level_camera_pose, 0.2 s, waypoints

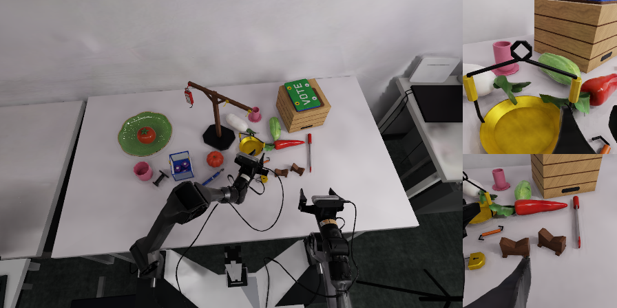R 284 902 341, -2 36 93, 100 3 1, 99. L 88 959 533, 45 18 88, 89 0 -45, 34. Camera 1034, -2 87 49, 100 3 0
R571725335498536593600503501099 L522740383545518588589500455034

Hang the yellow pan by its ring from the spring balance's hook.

L523740386545518588589500455034
